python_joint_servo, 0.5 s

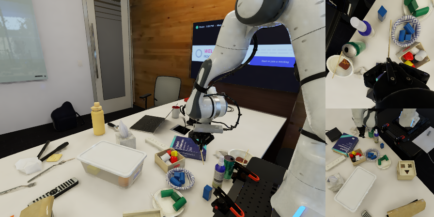R joints -4 25 -13 -143 22 166 15, 413 -164 149, -2 1 -100, 82 57 -1, 3. Camera 92 549 642, 61 -72 -34, -76 -65 3
arm.servo_j([-0.072, 0.432, -0.230, -2.499, 0.390, 2.890, 0.261])
arm.gripper.move(0.003)

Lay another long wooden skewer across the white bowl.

arm.servo_j([-0.222, 0.384, -0.290, -2.497, 0.470, 2.796, 0.251])
arm.gripper.move(0.000)
